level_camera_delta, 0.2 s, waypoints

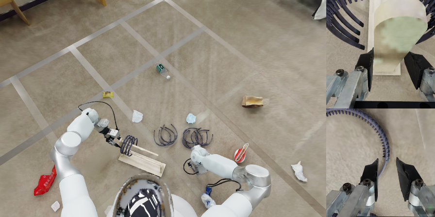R 239 1471 297, 1 100 1, -95 1 -31, 23. L -248 1347 407, 55 76 -35, -37 -16 -92, 38. Camera 1510, 2 89 45, 100 -2 0

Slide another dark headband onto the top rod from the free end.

R501523500499501501501 L500501500499500499462
